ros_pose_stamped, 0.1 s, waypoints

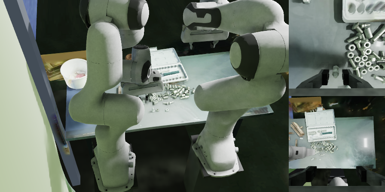R 328 -224 304, -2 2 -100, -2 -100 -2, 78. L 301 43 29, -22 -1 -98, 5 -100 0, 26. Camera -663 203 1137, 66 -11 -74, -16 -99 1
right_pose: {position: {x: 0.3279, y: -0.2238, z: 0.3043}, orientation: {x: -1.000, y: 0.008, z: 0.009, w: 0.008}}
right_gripper: {position: 0.0780}
left_pose: {position: {x: 0.3009, y: 0.0434, z: 0.0287}, orientation: {x: 0.994, y: 0.027, z: -0.108, w: 0.003}}
left_gripper: {position: 0.0256}

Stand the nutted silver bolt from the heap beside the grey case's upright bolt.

left_pose: {position: {x: 0.2983, y: 0.0434, z: 0.0215}, orientation: {x: 0.994, y: 0.024, z: -0.104, w: 0.003}}
left_gripper: {position: 0.0191}
